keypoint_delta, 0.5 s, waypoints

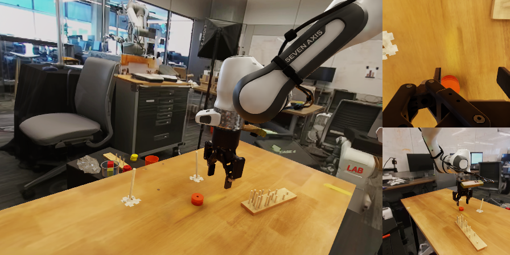R 124 324 555, 2 100 -1, 54 -2 -84, 73. Camera 401, 4 30 95, 99 -13 0

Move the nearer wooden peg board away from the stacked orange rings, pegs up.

R683503530489499514502502489
